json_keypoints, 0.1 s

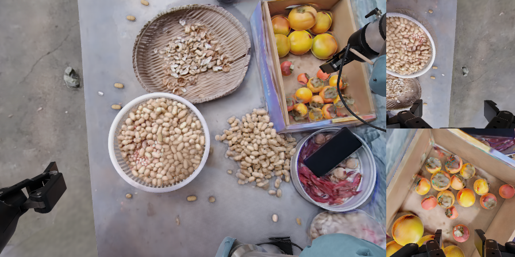R 578 -426 194, 6 2 -100, -50 87 -1, 50. L 375 275 428, 48 2 -88, -2 100 1, 87. Camera 354 39 884, 13 -9 -99, -13 -99 7
{"right": {"points": [570.7, -428.6, 313.8, 595.1, -455.8, 194.3, 560.3, -395.5, 193.7]}, "left": {"points": [317.6, 272.6, 533.1, 373.8, 328.1, 428.1, 376.0, 221.0, 427.3]}}

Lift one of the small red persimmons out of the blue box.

{"right": {"points": [595.8, -437.8, 259.6, 614.7, -465.4, 139.3, 574.6, -408.5, 140.1]}}
